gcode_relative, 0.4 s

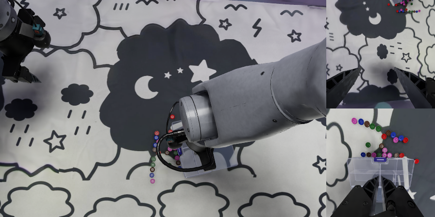R 323 -87 20, 0 -1 -100, 97 23 0, 2. L 475 254 138, -2 -19 -98, -99 12 -1, 78. Camera 154 4 865, 29 -1 -96, 0 -100 1

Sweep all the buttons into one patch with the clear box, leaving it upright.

T1 G91 G1 X-3.8 Y13.7 Z-0.3 A0.0 B0.0 C0.0 S0.0
T2 G91 G1 X0.0 Y0.0 Z0.0 A0.0 B0.0 C0.0 S78.2
